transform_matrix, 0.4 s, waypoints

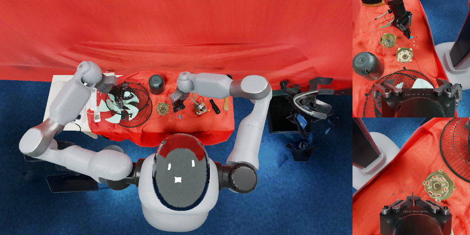R 391 39 54, -21 20 -96, 70 72 0, 4. L 389 271 208, -4 -47 -88, -100 9 0, 100. Camera -33 10 1287, 30 1 -95, 5 -100 0
right matrix: -0.685 0.696 -0.214 0.391 0.666 0.718 0.204 0.039 0.296 -0.002 -0.955 0.054; gripper: 0.004
left matrix: -0.081 -0.996 -0.041 0.389 -0.876 0.091 -0.474 0.271 0.476 -0.003 -0.879 0.208; gripper: 0.100

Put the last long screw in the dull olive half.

right matrix: -0.319 0.943 -0.099 0.453 0.902 0.334 0.273 0.028 0.291 -0.002 -0.957 0.057; gripper: 0.000
left matrix: -0.080 -0.996 -0.038 0.389 -0.876 0.088 -0.475 0.271 0.476 -0.004 -0.879 0.208; gripper: 0.099
